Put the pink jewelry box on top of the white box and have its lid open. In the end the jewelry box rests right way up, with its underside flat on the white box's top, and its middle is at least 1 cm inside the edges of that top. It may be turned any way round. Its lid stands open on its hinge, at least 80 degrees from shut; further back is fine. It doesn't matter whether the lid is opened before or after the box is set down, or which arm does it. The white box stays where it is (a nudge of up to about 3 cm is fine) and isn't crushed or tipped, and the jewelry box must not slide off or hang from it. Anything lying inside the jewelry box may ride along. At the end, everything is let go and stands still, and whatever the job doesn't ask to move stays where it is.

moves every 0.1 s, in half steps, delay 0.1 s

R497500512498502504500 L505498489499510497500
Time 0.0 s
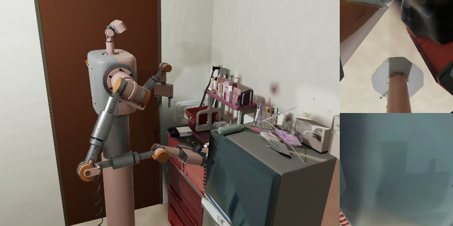C520 R552686608587535535538499408078e415663540 L491686808502600502589499454078e441666769

R498500521498506506500 L506492479500520494500
R493496549497512512500 L515488457501540487500e474516515
R488496573497516518500 L523486438500558485500e468518521
R487490590499518519500 L524484430501568481500
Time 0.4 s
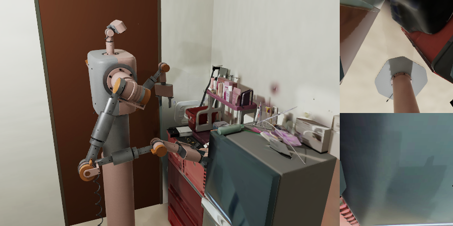C520 R550686614586542530533499406078e413666556 L494684801509600501577494436078e439668770

R486492594498518521500 L526484426499568480500
R482494596499518519500 L524484424499568480500
R481496596500518517500e518498615 L526484424500568478500e474508533
R478506597499518513500e542520541 L526484424500568478500e476506542
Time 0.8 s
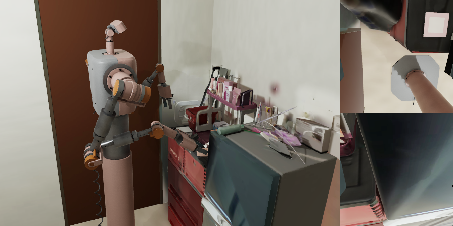C520 R545685635581556516518502402078e411669593 L501681783524597491529484406078e434671772

R481506596494512504500 L522484429501570481500
R475514598496510498500 L525482428499570480500
R472520596498512495500e544522509 L526482426499568480500
R471526594497510492500e550526505 L526484426499568480500e502490538
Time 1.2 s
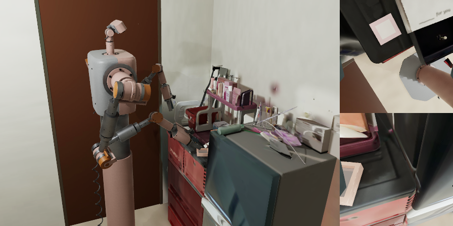C520 R540688653582557506506502400078e418672600 L506679767529593476476483404078e431671778

R473524593496508490500 L526484426500568478500e507484542
R475528589496508488500 L524484430502568479500
R475530587499510487500e577524523 L525484428501568481500
R496538559497506481500e584530500 L526484431501566481500
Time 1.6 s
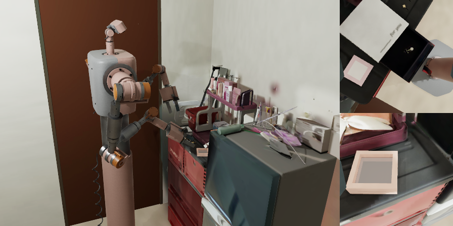C520 R535693669586551500498502400078e427676602 L510677753528589463435489425078e432669783

R520542532493500474500 L527484433501564481500
R522536509495500481500 L520486452501546487500
R516524504496498488500e558518480 L512490470501528492500e520480521
R510512502e547514485 L506492490502512496500e510486519
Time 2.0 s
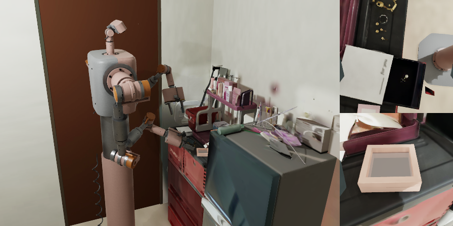C520 R537700674592539497496501400078e439680600 L514675740521586453410498456078e438665786

R507506499 L501496503
R503504499 L500496504
L500496504
L500496504
L500496504
hold
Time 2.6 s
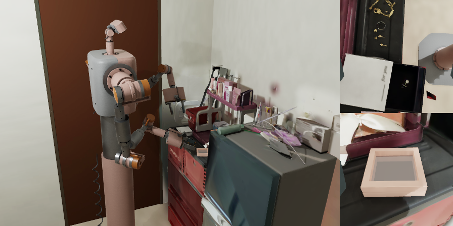C520 R538700674593537498497501400078e444681598 L515674739520586453409499459078e439664787

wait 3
R506508502
R513516505
R524530505e548508498
R532542506497500501500e564508498
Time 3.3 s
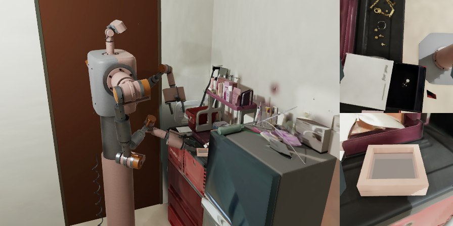C520 R540704676593537498497502400078e447682599 L515674739520586453409499459078e439664787

R535540504
R530534501
R520524499
R511516500e535504493
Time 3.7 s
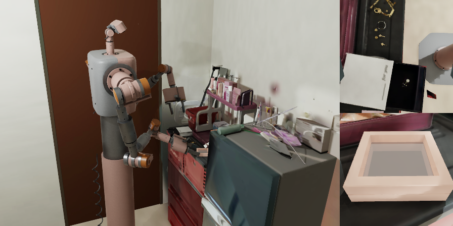C520 R545711675593537497497500400078e455683599 L515674739520586453409499459078e439664787

R506508500500500500495e539504490
R504500502500498500495
R502500501500500500492
R500500500500500500492
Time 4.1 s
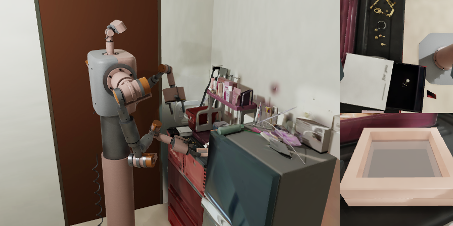C520 R546712676593537497497500400071e459683598 L515674739520586453409499459078e439664787

R500500500500500500492
R500500500500500500492
R500502500500500500495
R497490501500500500509
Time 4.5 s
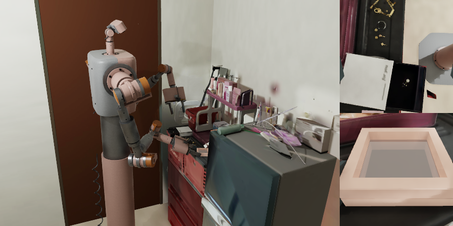C520 R546712676593537497497500400070e459683598 L515674739520586453409499459078e439664787

R493476501
R481452510496486505500
R471434518490474509500e514506467
R464438524486458514500e527508449
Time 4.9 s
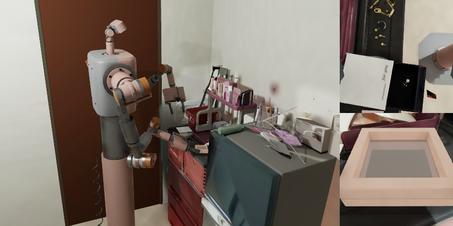C520 R543706677592540502504496400070e459683595 L515674739520586453409499459078e439664788

R465450529482446518500 Le497496514
R463456526481442520500 Le498496516
R466458525481444520500
R467458523481444520500
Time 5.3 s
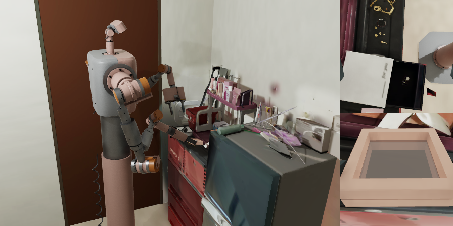C520 R534696685576557532549482415070e468684586 L515674740520586453409499459078e439663789

R469458524479444520500
R468456526479444520500 L496496488496504498500
R468454526478444521500 L495492476494506498500
R468454526478444521500 L489484452489512495500
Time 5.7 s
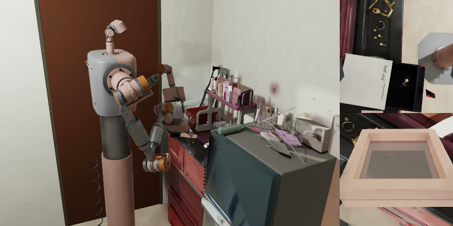C520 R525689689548574547583480447070e484681588 L514673739520585452408499460078e439663788

R470456527479444520500 L482478432483516493500
R469456528478444521500 L478474420481518494500
R467456528478444521500 L477474417481520494500e500504489
R467456528479446520500 L483486420483518495500e499504493
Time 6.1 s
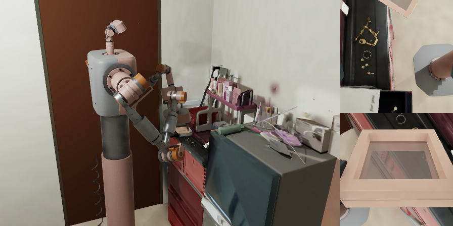C520 R519682694520586548598487484070e498674598 L511669725518578440404499471078e439665784

R468460526479448520500 L487502426487514495500
R477470519483462515500 L495520442494508498500
R486478514490476509500 L502534453
R495490507496488505500e529476508 L505530472e495500511
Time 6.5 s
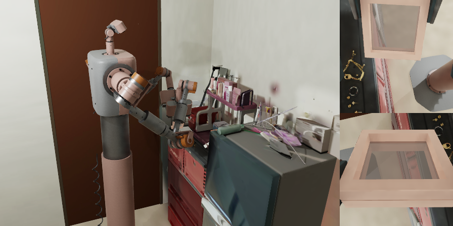C520 R512675698494593537598499519070e510664611 L510671711514573434402500479078e438667782

R499498502e526484493 L501520481e497496523
R503502499 L500512496
L501504498
hold
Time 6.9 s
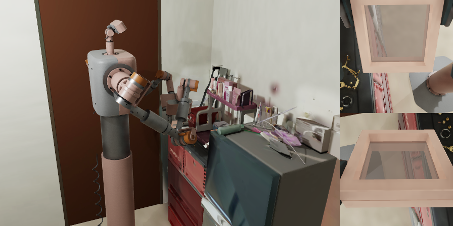C520 R512675698492593536598500521070e513662612 L510674708514573433402500480078e437667782

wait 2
L500506496
L500512489
L501520481499498502500
L505526476e500498504
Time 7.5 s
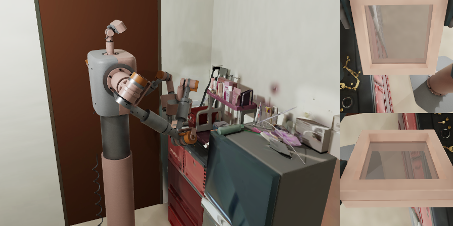C520 R512675698492593536598500521070e513662612 L510675707514573433402500479078e437667782

L502522479e501494513
L500516489
L500508496
L501504498
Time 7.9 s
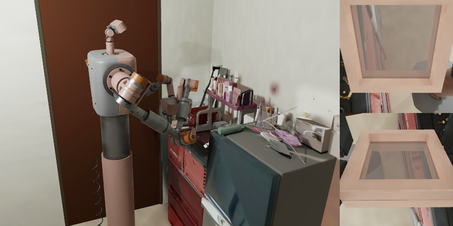C520 R512675698492593536598500521070e513662612 L510679703514573433402499479078e437667783

L500502500502500501481e507490516
L500500500502500501481e507490520
L499500502500500500490
L500500500500500500490
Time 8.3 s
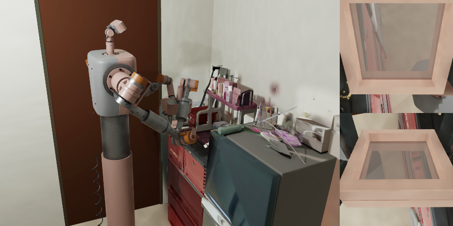C520 R512674698492593536598500521070e513662611 L510679703514574434402499479069e437666785

L500502500500500500490
hold
R502502496508500501500 L501498498492500499490
R502504490516500502500 L501498498484500498490
R502510484524502505500 L501498498478500495490
R503514482527502507500 L501498498474500496490
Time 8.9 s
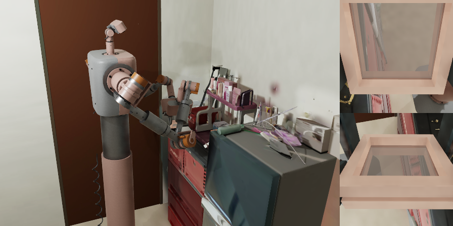C520 R512674698490588547598499521070e510666604 L511679703515567427402500480069e433668785

R504516480529502508500e463546410 L500498500469498496490
R505518476531502508500e453544403 L500498500467498495490
R506522474536502508500 L500498500465498495490
R505522476537502509500 L501498498464498494490
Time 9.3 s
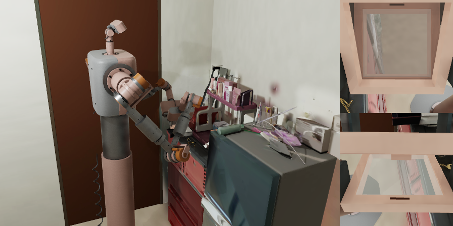C520 R513676695487575564598499521070e502674589 L511678702517551415402500480069e425673784

R503524477537504511500 L499500497463498496490
R502524479536504512500 L500500500463498496490
R501524481536502512500 L500500500464498494490
R503524482534502512500 L503500499465500495490
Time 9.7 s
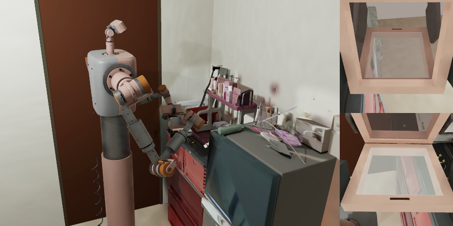C520 R513680692483554582598498521070e486680572 L511678702520526406402500480069e417677780

R502522486530502510500 L501502498469500496490
R500520489528502511500 L503500499471498497490
R499516491524502510500 L503500499475498498490
R501514492520502508500 L501502498479500498490e500500496
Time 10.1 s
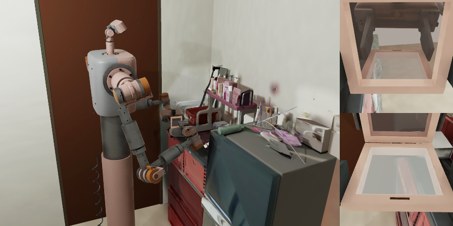C520 R514683689481533592598498521070e473682565 L511678702520505402402500479069e414679775

R502508496510502506500 L500500500487500499490e501498507
R498504499
R500502500
hold
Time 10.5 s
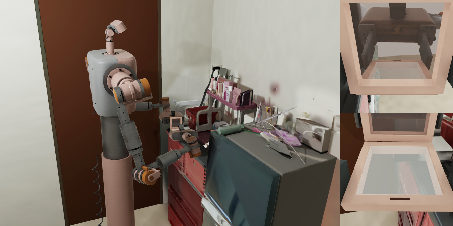C520 R514684688480526594598500521070e469683564 L511678702521497402402498479069e413679774

hold
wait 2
R500500500500500500514
R498500499500500500508
R501496492 L499502508
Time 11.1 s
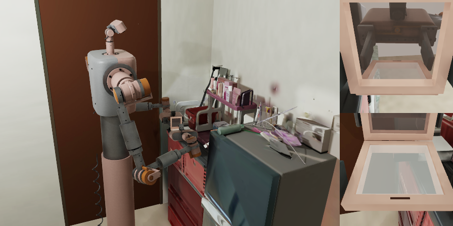C520 R514685688480526594598501521077e469683564 L511678702521496402402498479069e413679775

R503494486 L498502516
R506488468 L501508539501484498490e462506519
R510484454 L506514559499468497490e428514507
R510482448 L511524563497452497490
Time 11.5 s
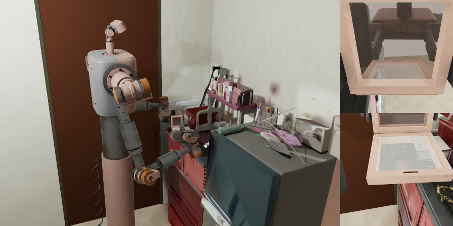C520 R515683684481526595598501520077e469682561 L512678707529496404404500471069e409680775

R510482448 L518526557497442497490
R507486462 L515528560496438498490
R506490474 L513526564494438498490
R503496488 L504528575494438498490
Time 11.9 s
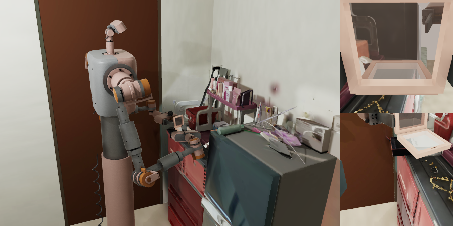C520 R517680675481527595598500520077e469681555 L516683720564493424423502436069e388684765

L498528585494436498490
L487530602494436498490e421484414
L477530609493438497490e438478419
L481538600493448497490
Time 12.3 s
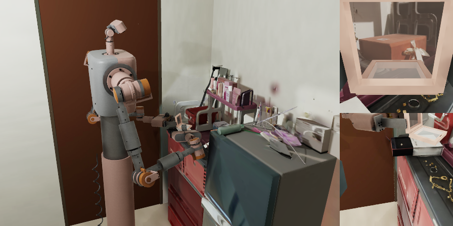C520 R517680675481526595598501520077e469681555 L516688739591489460460502408069e372682745

L490544589494454500490
L503544546496474500490
L513540512496492500490e513506510
L511526500e499510539
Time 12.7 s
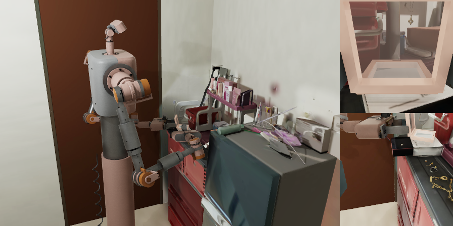C520 R517680675481526595598501520077e469681555 L514697753598487485485500401069e370679732

L503516499
L500508500
Le495502511
Le494502509
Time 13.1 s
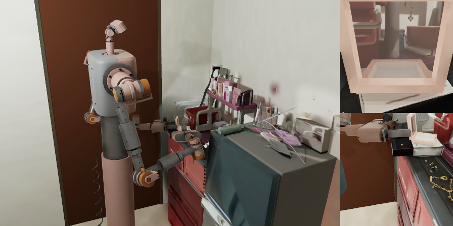C520 R517680675481526595598501520077e469681555 L515699753598486485485499401069e370680736

hold
hold
hold
L498500499500500500514
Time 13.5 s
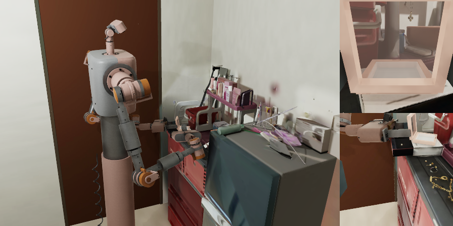C520 R517680675481526595598501520077e469681555 L515699753598486485485499401069e370680738

L498500499500500500509
L491500501e481502531
L484500502e472502538
L462498504
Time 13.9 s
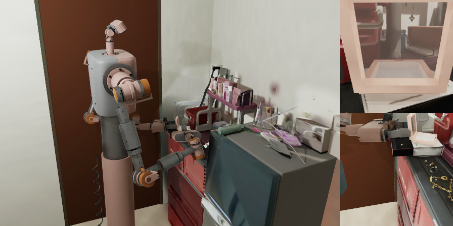C520 R517680675481526595598501520077e469681555 L514699754598487485485500401077e367680740

L446492506
L452488506
L465488505e459490522
L481492503e475496524
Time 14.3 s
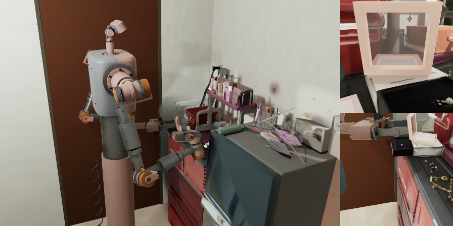C520 R517680675481526595598501520077e469681555 L506698755598487485485500401077e360679742

L494498500
hold
hold
hold
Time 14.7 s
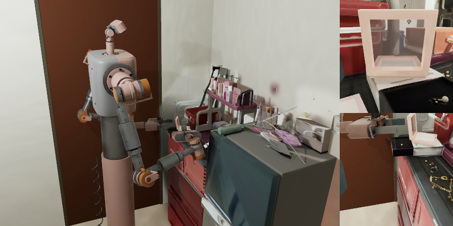C520 R517680675481526595598501520077e469681555 L504697755598487485485500401077e358678745

hold
hold
hold
hold
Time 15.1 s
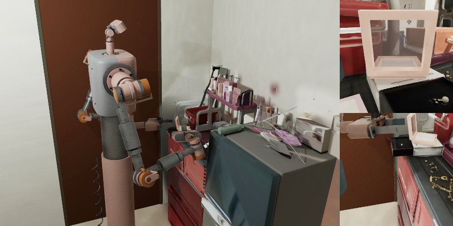C520 R517680675481526595598501520077e469681555 L504697755598487485485500401077e358678745

hold
hold
hold
hold
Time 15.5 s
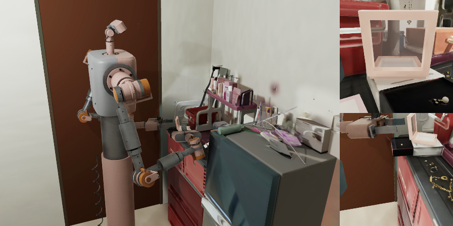C520 R517680675481526595598501520077e469681555 L504697755598487485485500401077e358678745

hold
hold
hold
hold
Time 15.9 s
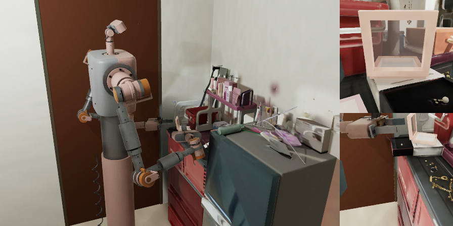C520 R517680675481526595598501520077e469681555 L504697755598487485485500401077e358678745

done
